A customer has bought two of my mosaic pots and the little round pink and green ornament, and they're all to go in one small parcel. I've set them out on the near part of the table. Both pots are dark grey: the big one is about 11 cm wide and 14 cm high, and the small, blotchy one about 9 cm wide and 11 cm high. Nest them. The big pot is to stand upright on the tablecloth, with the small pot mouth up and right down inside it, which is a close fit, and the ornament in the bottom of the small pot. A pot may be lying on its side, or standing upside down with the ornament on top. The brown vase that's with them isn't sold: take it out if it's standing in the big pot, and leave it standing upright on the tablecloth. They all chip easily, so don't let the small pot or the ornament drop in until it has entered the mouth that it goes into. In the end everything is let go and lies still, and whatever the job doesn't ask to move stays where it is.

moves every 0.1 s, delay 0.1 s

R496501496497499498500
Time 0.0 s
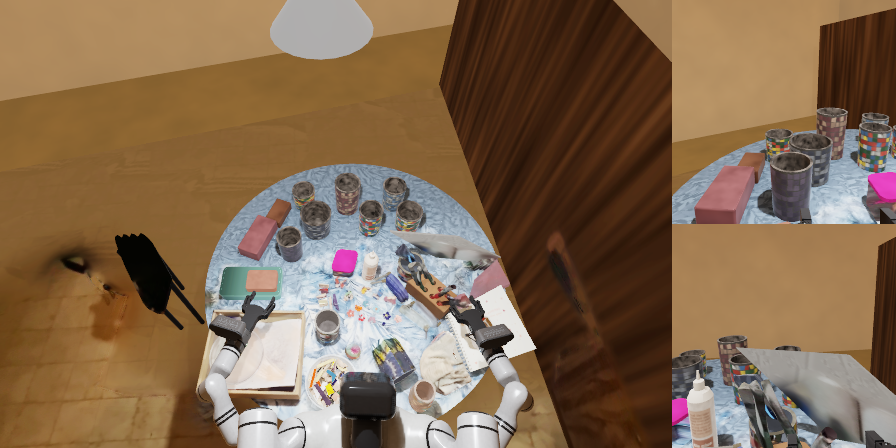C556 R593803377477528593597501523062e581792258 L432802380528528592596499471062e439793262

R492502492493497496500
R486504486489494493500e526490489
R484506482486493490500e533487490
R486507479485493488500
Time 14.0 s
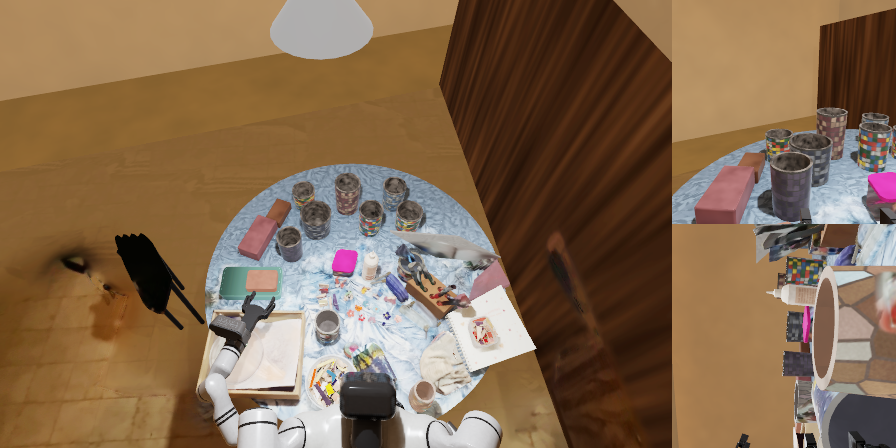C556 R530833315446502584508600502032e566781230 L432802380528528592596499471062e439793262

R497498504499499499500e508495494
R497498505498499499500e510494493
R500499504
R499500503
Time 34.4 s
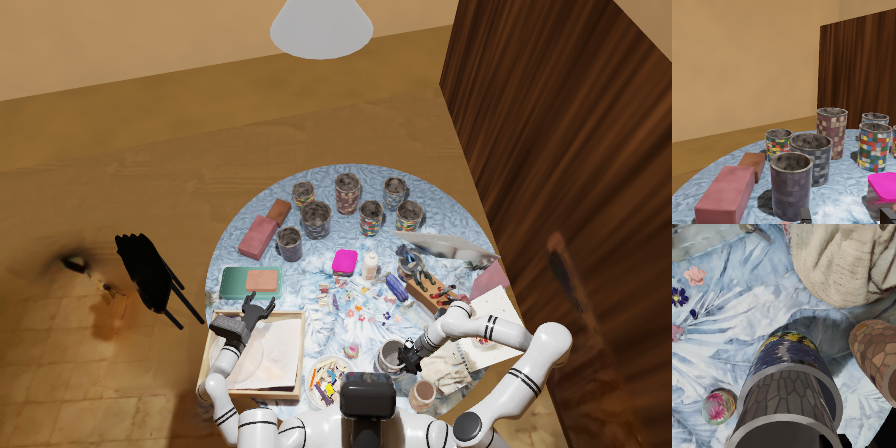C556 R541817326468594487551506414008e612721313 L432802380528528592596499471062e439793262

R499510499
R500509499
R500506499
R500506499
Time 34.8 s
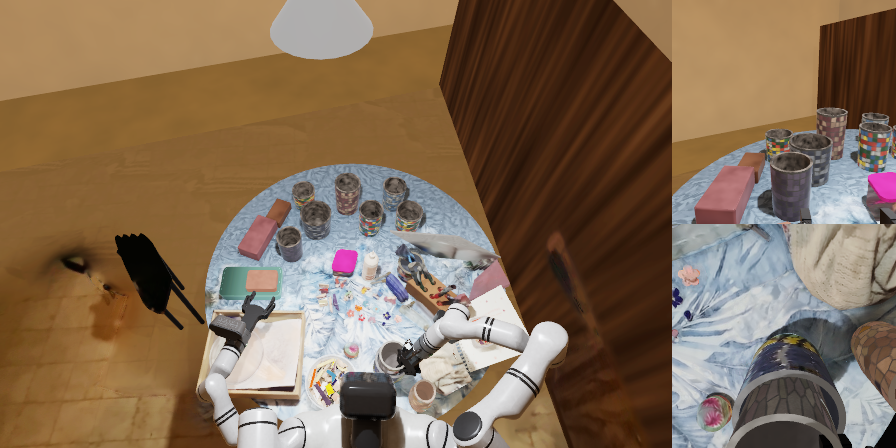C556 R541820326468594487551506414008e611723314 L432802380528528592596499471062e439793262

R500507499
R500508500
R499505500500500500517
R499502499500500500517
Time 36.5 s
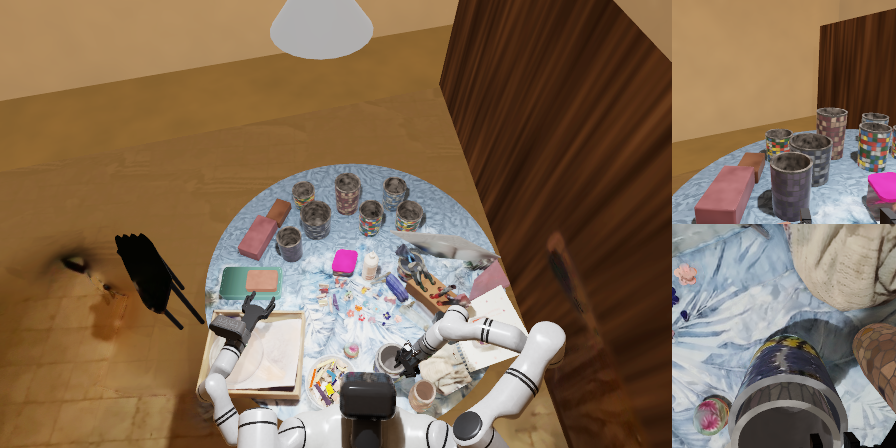C556 R541823326468594487552506415022e611725314 L432802380528528592596499471062e439793262

R500498500500501500477
R499499500500500501488
R499499500500500501493
R499499500500500500493
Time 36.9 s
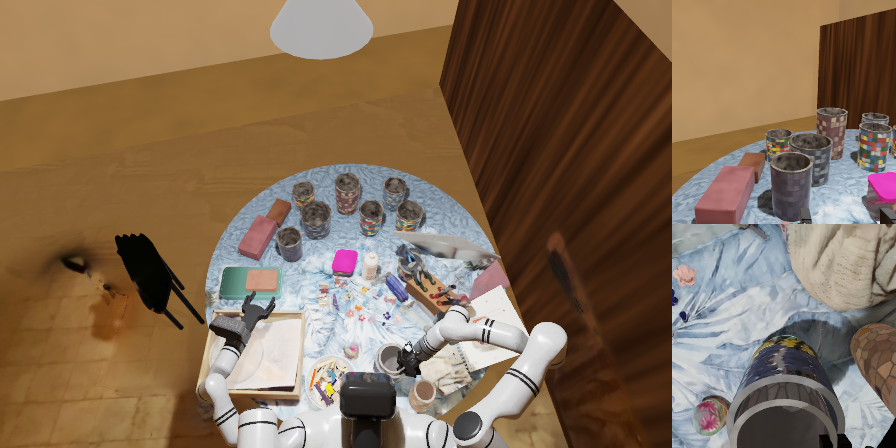C556 R541822325468594487551506414007e612724314 L432802380528528592596499471062e439793262

R499499500500500500493
R499497500502500501493
R499496500504500502493
R500496503505494503493
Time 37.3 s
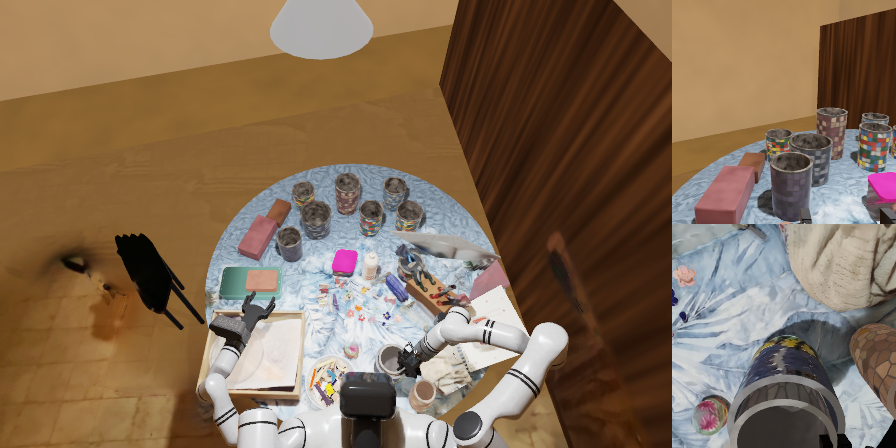C556 R542822325468594488551507414007e612724313 L432802380528528592596499471062e439793262

R501497506505488503493
R503498506502485502493
R503500504500483501493
R502500503500483501493
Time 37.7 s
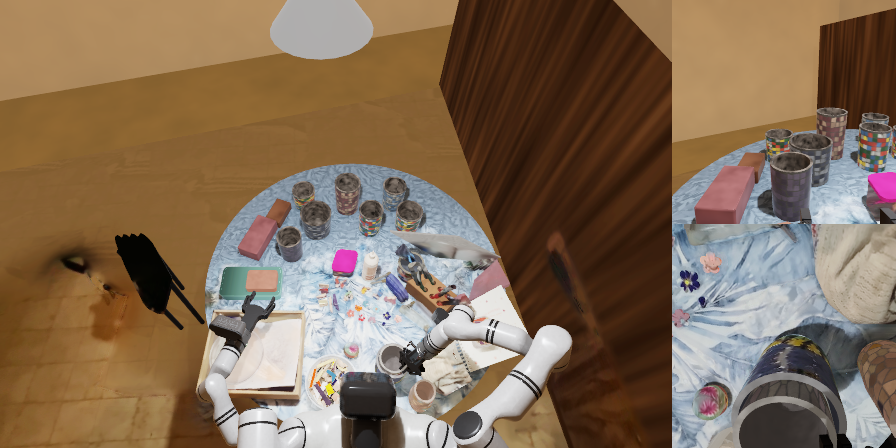C556 R544822327468594487566512426007e613725312 L432802380528528592596499471062e439793262

R501501503500482501493
R502501503499482501493
R502501502499481500493
R500500499499489500493
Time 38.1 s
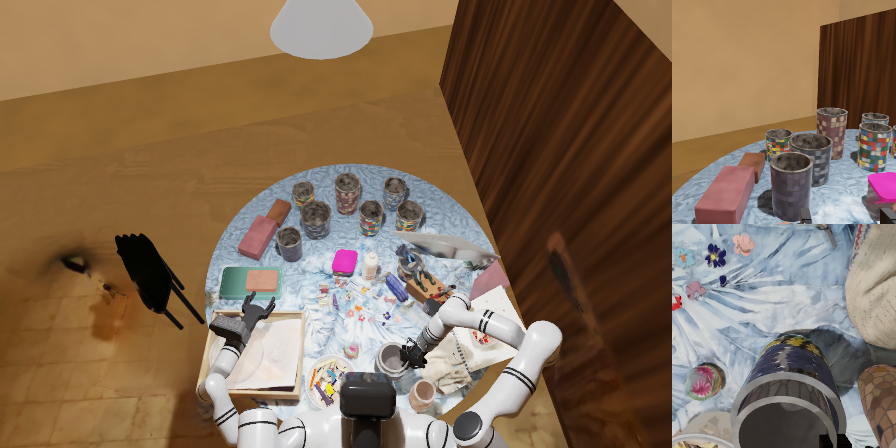C556 R546822329472594479583514447007e610728316 L432802380528528592596499471062e439793262

R500501500499490500493
R502502502499486500493
R502502502499488499493
R501503501499491499493
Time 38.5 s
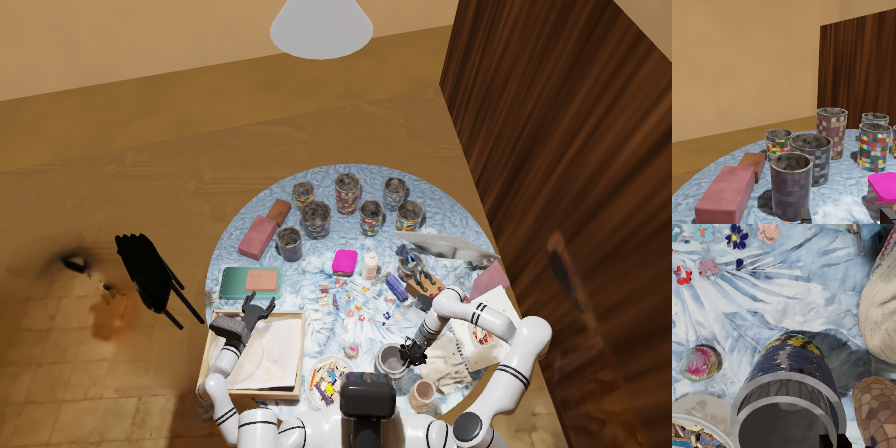C556 R546822330476593474591513462007e606729320 L432802380528528592596499471062e439793262

R501503500500495500493
R501502499
hold
hold
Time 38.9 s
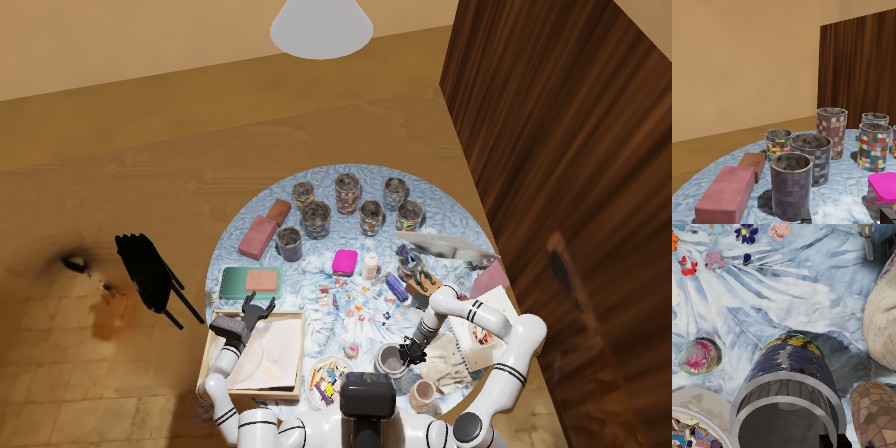C556 R546823330477593473593513467007e604730321 L432802380528528592596499471062e439793262

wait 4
R501501500500500500517
R501501500500500500517
R501501500500500499513
R500501500
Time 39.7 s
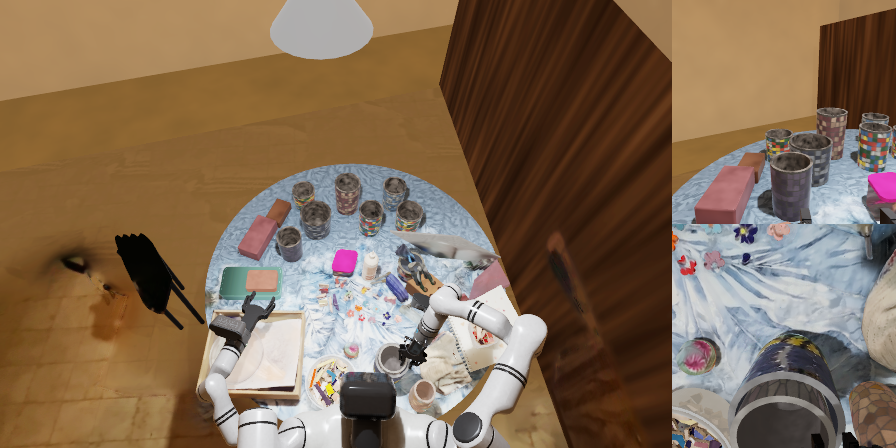C556 R547823330477593472594513467021e604730321 L432802380528528592596499471062e439793262

hold
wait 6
R500500500502501498500
R500501501504503496500
R500502502508505494500
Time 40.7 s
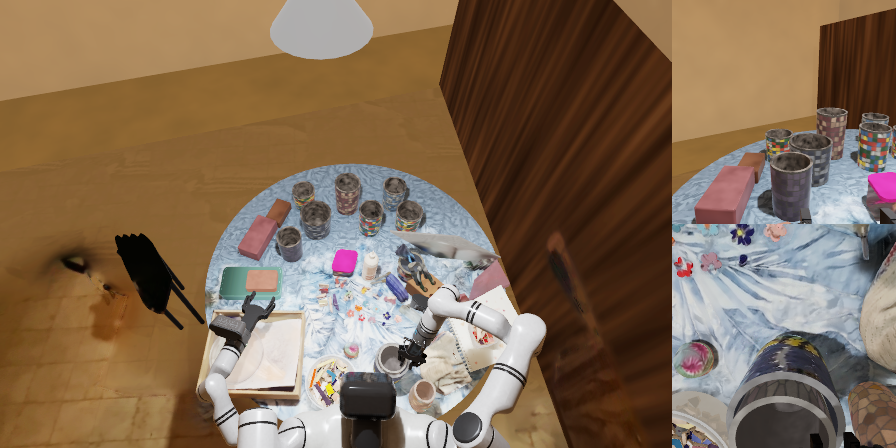C556 R546823330479594474593511466022e604729321 L432802380528528592596499471062e439793262

R501503502511506491500
R501502502509504493500
R501501504507503495500
R502501502504502497477
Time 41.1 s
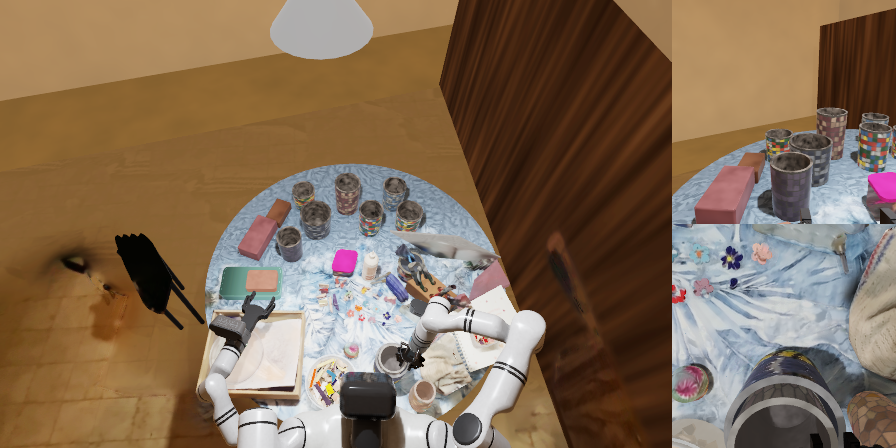C556 R546825330488598487591506459022e603725322 L432802380528528592596499471062e439793262

R500499501502499500477
R501499501500500500488
R501500500500500500493
R501500499500500500493
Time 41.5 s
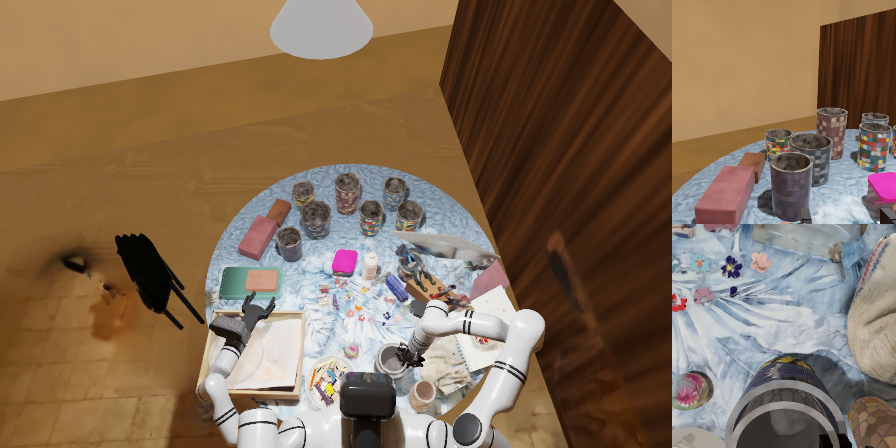C556 R546825331489599490591506459008e602724322 L432802380528528592596499471062e439793262

R501500499500500500493
R501498500
R501495500
R500494500
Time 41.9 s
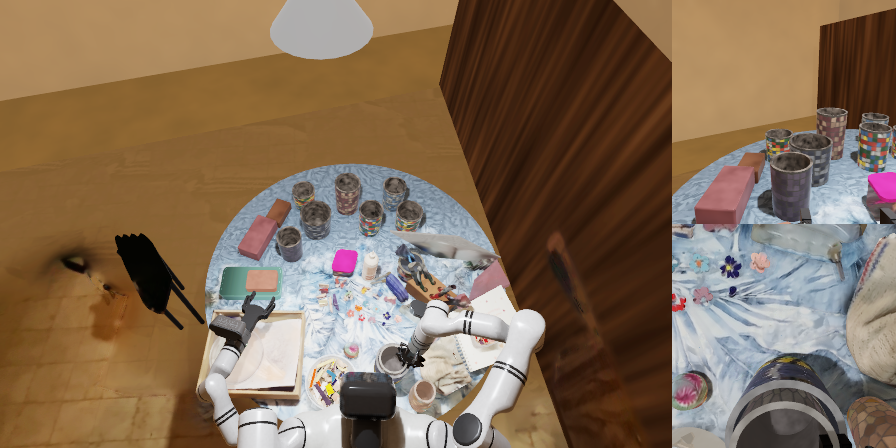C556 R547825330489599490591506459008e602724322 L432802380528528592596499471062e439793262

R498493501
R497495501
R496497502
R496498502
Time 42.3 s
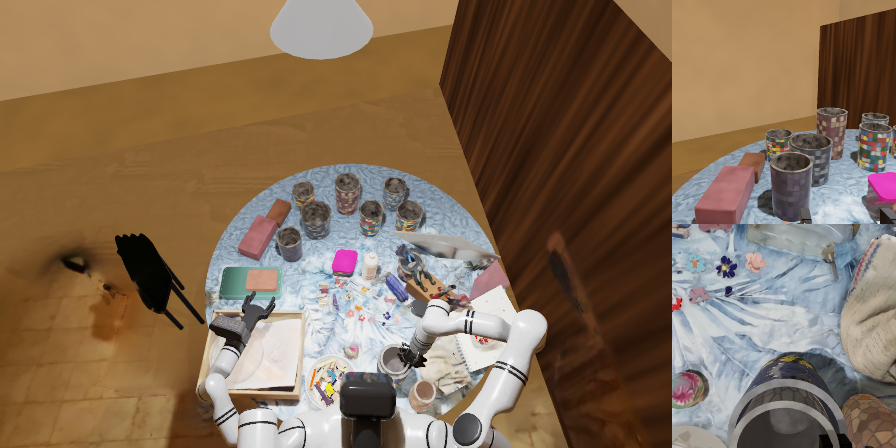C556 R548823330490599489591505459008e603723321 L432802380528528592596499471062e439793262

R496498502
R496498502
R496498502
R497499502
R498499502
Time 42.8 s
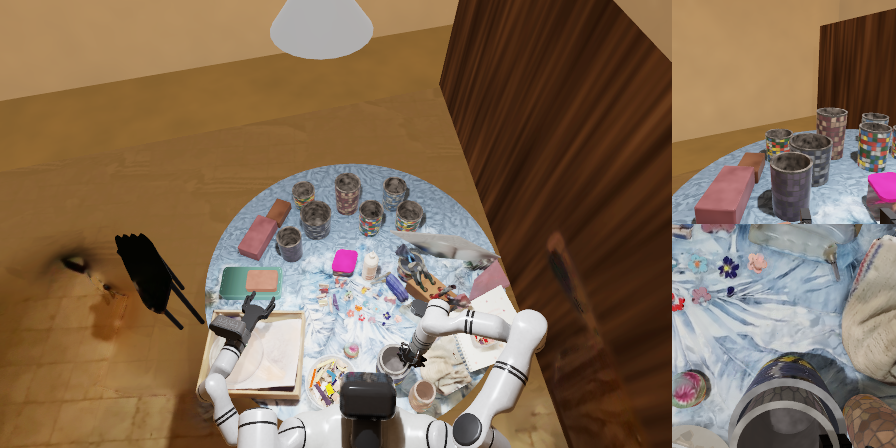C556 R547823330490599489591505459008e603723321 L432802380528528592596499471062e439793262

hold
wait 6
R501494499501500501493
R503487498501500503493
R502481498501500504493
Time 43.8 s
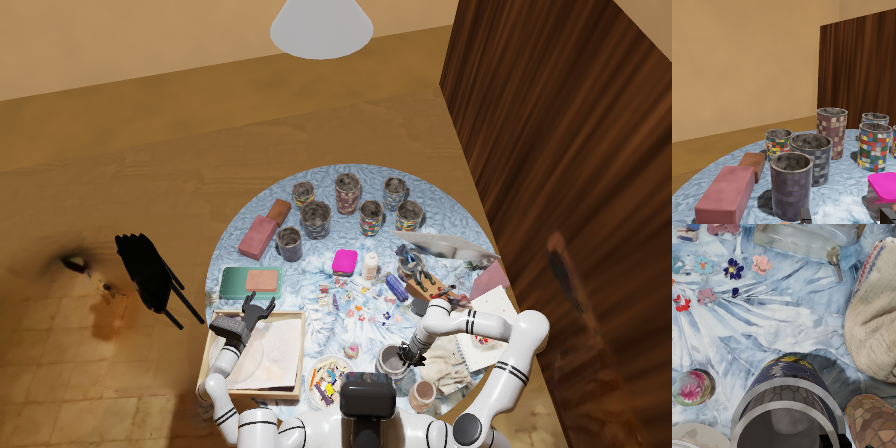C556 R547821330488599491591507459008e603721321 L432802380528528592596499471062e439793262

R502479499
R503480501500495501493
R504481502500490501493
R505486504500486500493
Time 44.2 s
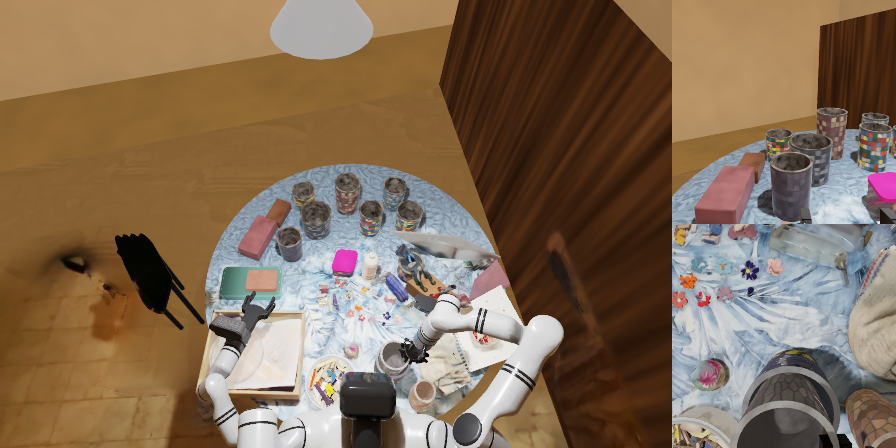C556 R547812331484598491593512465008e606717318 L432802380528528592596499471062e439793262

R504490504500483499493
R503495504499482499493
R502498503499481499493
R502500503499482499493
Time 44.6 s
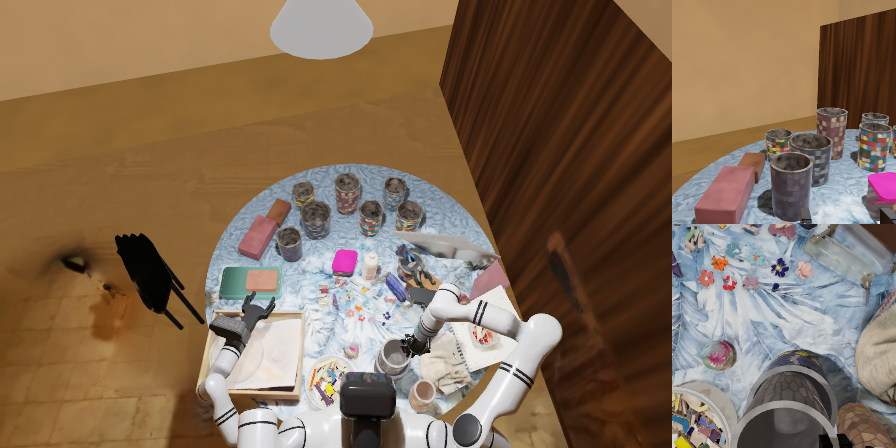C556 R548808334486598488599512490008e604717319 L432802380528528592596499471062e439793262

R502500503499481499493
R501500504499481499493
R501501504499482499493e489511509
R500502503499482499493e489511509
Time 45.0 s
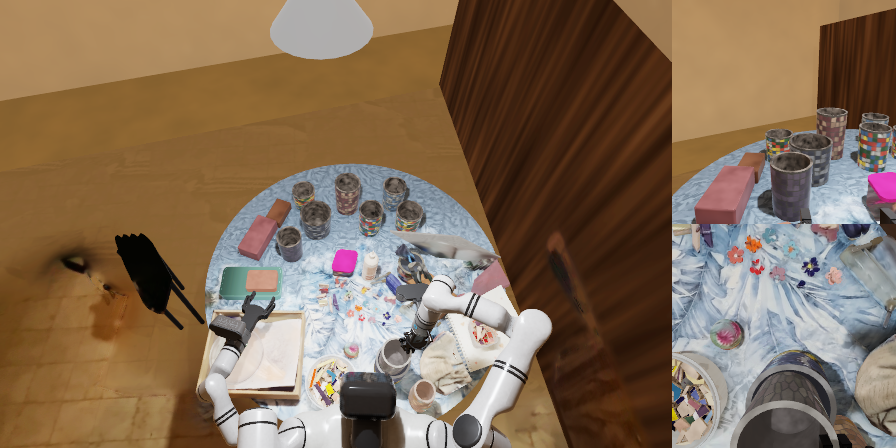C556 R548808337490598485598512517008e600719322 L432802380528528592596499471062e439793262

R501504502498481499493
R501502500498489499493
R502502499499494498493
R502502499499491498493
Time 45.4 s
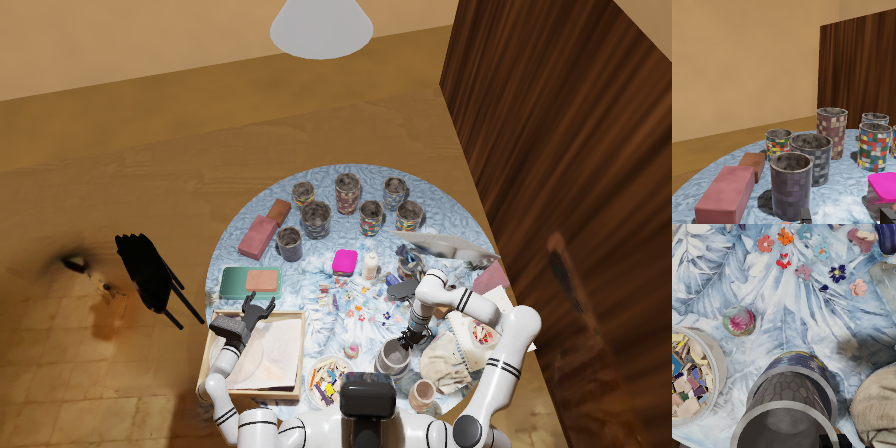C556 R547808339493598483592513537008e596721325 L432802380528528592596499471062e439793262

R502502499499494499493
R503502498
R504501497
R504501497
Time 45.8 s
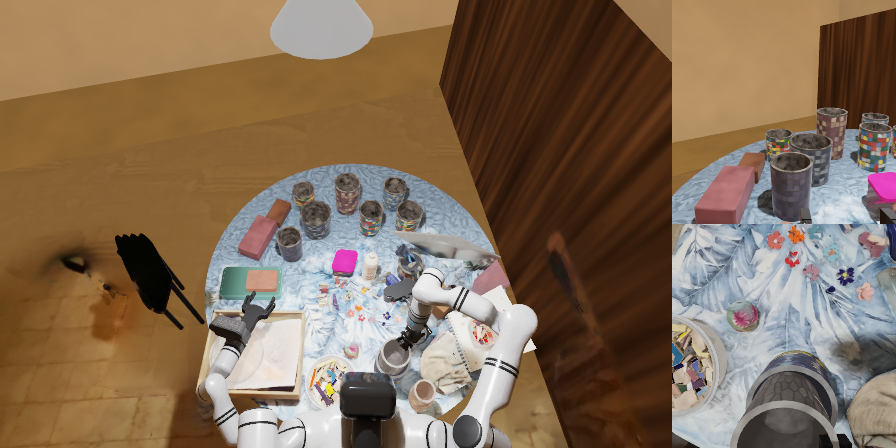C556 R547808340495598483590512543008e595722326 L432802380528528592596499471062e439793262

R504501497
R504501497
R503501498
R502501498
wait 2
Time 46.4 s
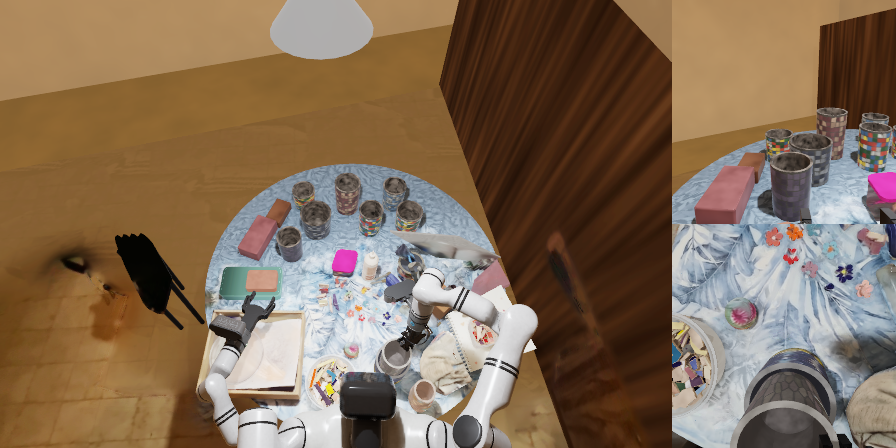C556 R547809339495598482590512543008e595722326 L432802380528528592596499471062e439793262

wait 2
R499503500
R498505501501500498493
R497506501
R497506500
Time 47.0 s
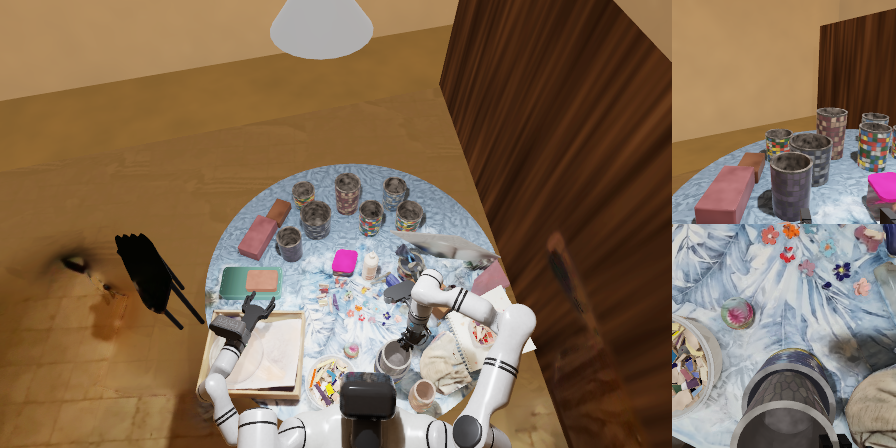C556 R547810339497598483590511542008e595722326 L432802380528528592596499471062e439793262

R497507500
R497506500501499499493
R497506500
R497506500
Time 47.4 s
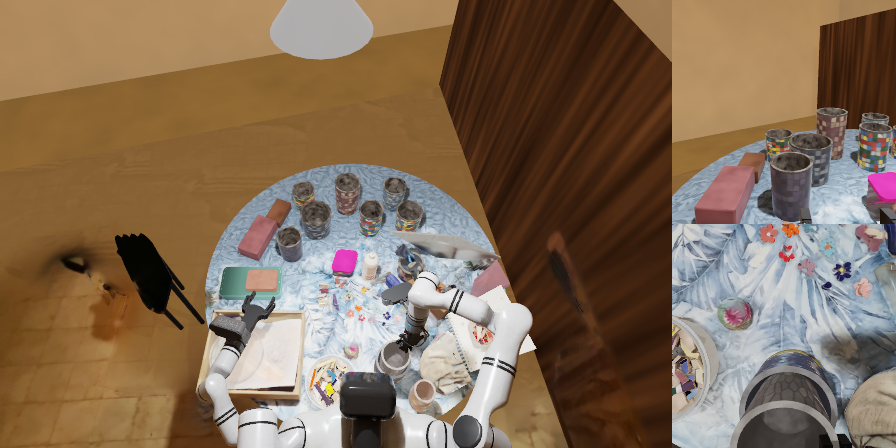C556 R547812339498599483590509543008e593724327 L432802380528528592596499471062e439793262

R498506501
R498507500
R499507500
R498506500
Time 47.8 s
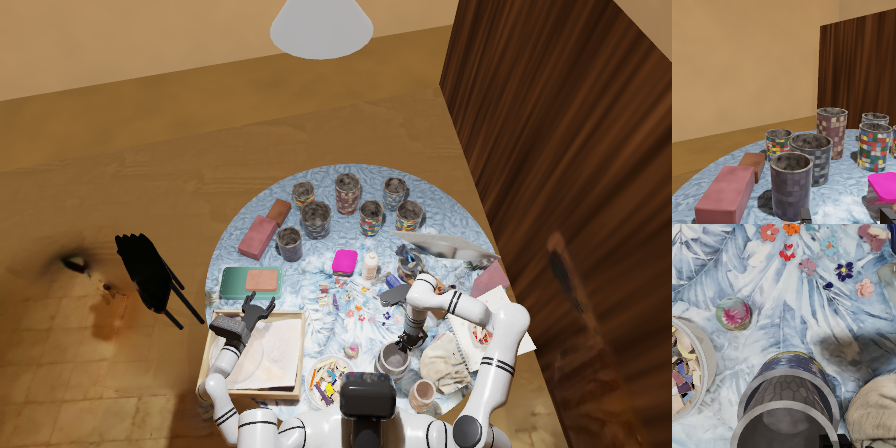C556 R547815339499599484590508543008e593725327 L432802380528528592596499471062e439793262

R498506500
R498507500
R499507500
R499507500
